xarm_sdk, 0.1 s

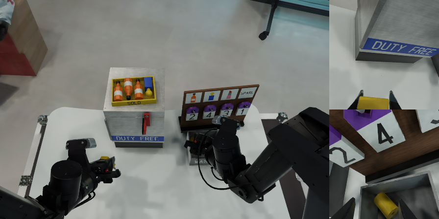R 363 -142 71, 83 21 -52, -6 -89 -45, 44. L 289 128 94, 75 -40 -52, -16 -88 44, 24. Camera -28 -5 780, 57 -3 -82, -4 -100 1
right.set_servo_cartesian([363.1, -142.4, 71.0, -139.1, -46.1, -35.8])
right.set_gripper_position(424)
left.set_servo_cartesian([289.3, 127.8, 94.4, 140.1, -46.9, 20.9])
left.set_gripper_position(233)

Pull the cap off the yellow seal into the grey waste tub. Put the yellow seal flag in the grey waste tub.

right.set_servo_cartesian([363.0, -141.9, 70.9, -139.1, -46.1, -35.7])
right.set_gripper_position(423)
left.set_servo_cartesian([289.3, 127.9, 94.4, 140.1, -46.9, 21.0])
left.set_gripper_position(0)
